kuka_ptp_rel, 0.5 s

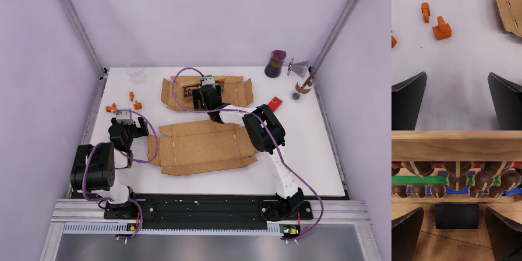R joints 35 135 91 15 22 10, 533 3 29, 87 18 -45, 21 -98 1, 82. L joints 6 88 16 59 9 -4, 372 317 71, 98 -6 -21, -5 -100 9, 85. Camera -179 25 966, 49 2 -87, 1 -100 -2

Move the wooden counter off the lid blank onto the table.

R: PTP_REL {A1 -0.35, A2 -1.03, A3 -0.48, A4 -0.50, A5 -0.47, A6 -0.14}
R: GRIP(34.0)
